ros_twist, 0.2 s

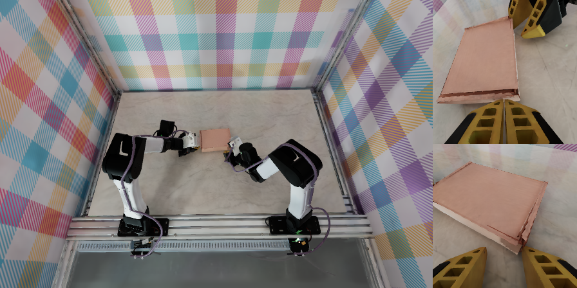R 348 -61 21, 71 48 -52, 56 -83 0, 37. L 364 96 40, 21 -79 -57, -97 -9 -24, 0. Camera -162 0 963, 50 0 -86, -1 -100 -1

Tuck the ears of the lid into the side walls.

right_twist: {linear: {x: 0.000, y: 0.006, z: 0.000}, angular: {x: -0.01, y: 0.00, z: -0.01}}
right_gripper: {position: 0.037}
left_twist: {linear: {x: 0.000, y: -0.002, z: 0.000}, angular: {x: 0.00, y: 0.00, z: 0.00}}
left_gripper: {position: 0.000}
